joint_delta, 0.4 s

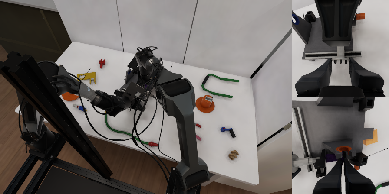R joints 38 126 -101 -10 58 -30, 402 -34 98, 22 1 -98, 93 -31 21, 6. L joints -63 115 -57 82 39 -112, 306 0 73, 70 -9 -71, -28 -95 -15, 35. Camera -159 -195 799, 55 16 -82, 29 -96 0

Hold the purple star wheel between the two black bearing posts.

R500500500502500500515 L498501501501503499465
